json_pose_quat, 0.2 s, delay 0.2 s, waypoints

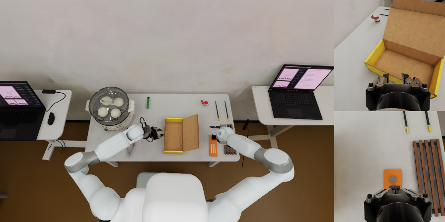R 477 -371 62, 20 -1 -98, -4 -100 0, 0. L 489 30 136, 31 -56 -77, -90 -44 -5, 36. Camera 58 -16 1413, 43 1 -90, 3 -100 0
{"right": {"position": [0.477, -0.371, 0.062], "rotation": [0.003, 0.994, -0.021, 0.103], "gripper": 0.000}, "left": {"position": [0.489, 0.030, 0.136], "rotation": [0.162, 0.793, -0.505, 0.300], "gripper": 0.036}}

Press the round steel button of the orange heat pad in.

{"right": {"position": [0.478, -0.369, 0.063], "rotation": [0.001, 0.994, -0.018, 0.104]}, "left": {"position": [0.543, 0.053, 0.150], "rotation": [0.131, 0.834, -0.421, 0.332]}}
